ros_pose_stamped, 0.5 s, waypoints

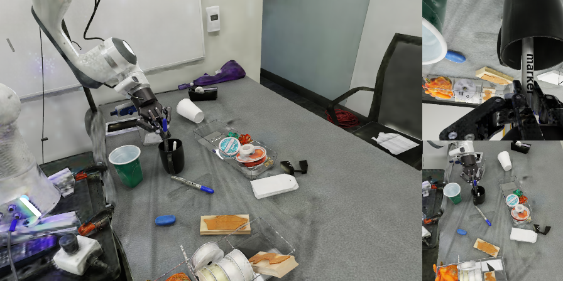R 418 -4 150, 17 -71 -68, 97 26 -3, 13. Camera 246 -734 615, 34 75 -56, 89 -46 -7
pose: {position: {x: 0.4180, y: -0.0044, z: 0.1504}, orientation: {x: 0.554, y: 0.732, z: -0.251, w: 0.308}}
gripper: {position: 0.0134}

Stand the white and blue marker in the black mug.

pose: {position: {x: 0.4266, y: 0.0007, z: 0.1187}, orientation: {x: 0.556, y: 0.733, z: -0.246, w: 0.305}}
gripper: {position: 0.0001}
